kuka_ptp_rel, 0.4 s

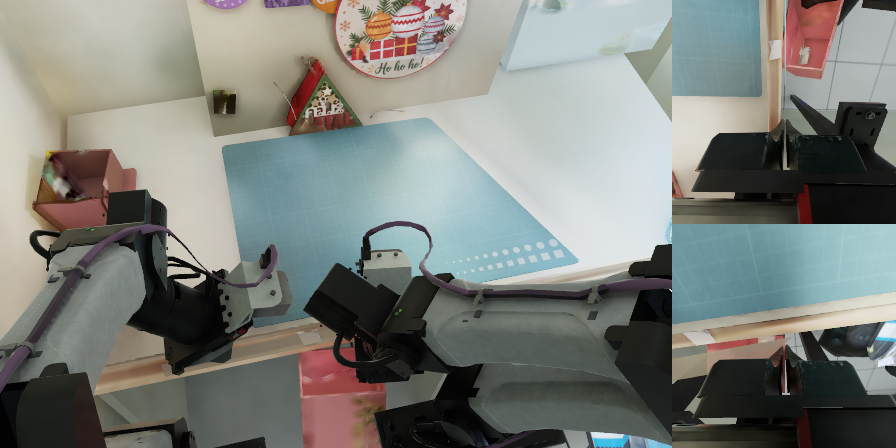R joints 46 60 11 -27 18 52, 109 -93 -40, 38 -5 -92, -14 -99 0, 3. L joints -5 68 31 -54 33 81, 141 96 31, -5 -54 -84, -100 -4 9, 1. Camera -120 28 706, 52 -13 -85, -21 -98 2

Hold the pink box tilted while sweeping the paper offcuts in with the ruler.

R: GRIP(0.0)
L: PTP_REL {A1 -1.07, A2 -4.32, A3 -2.63, A4 2.92, A5 -1.01, A6 -0.38}
L: GRIP(0.0)
